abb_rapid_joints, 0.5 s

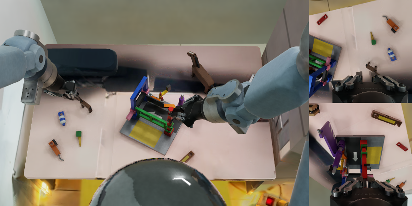R joints 60 70 -141 109 -69 -19 2, 464 -95 171, 34 50 -80, -82 58 1, 12. L joints -56 -69 132 -80 33 -32 -8, 547 184 165, 9 -25 -96, 27 94 -21, 18. Camera 5 8 1215, 43 -5 -90, -11 -99 0
T_ROB_R: MoveAbsJ [59.5,70.1,-140.9,108.9,-69.4,-18.8,2.4], vmax, fine, tool0;
T_ROB_R: g_MoveTo 11.9;
T_ROB_L: MoveAbsJ [-56.0,-68.8,131.5,-79.7,33.0,-32.1,-8.1], vmax, fine, tool0;
T_ROB_L: g_MoveTo 18.1;

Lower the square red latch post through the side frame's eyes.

T_ROB_R: MoveAbsJ [57.1,69.6,-140.1,107.6,-70.8,-19.0,1.4], vmax, fine, tool0;
T_ROB_R: g_MoveTo 0.0;
T_ROB_L: g_MoveTo 19.3;
